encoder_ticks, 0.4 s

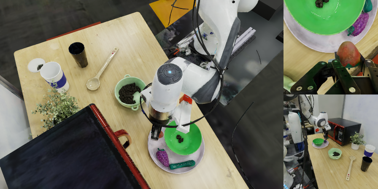R joints 28 16 -10 -123 10 151 65, 594 193 116, 18 11 -98, 81 55 21, 36. Camera 795 338 940, -30 -34 -89, -74 68 -1
2365,2232,1931,652,2162,3769,2783,36

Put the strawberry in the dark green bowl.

2389,2210,1941,642,2121,3723,2756,0
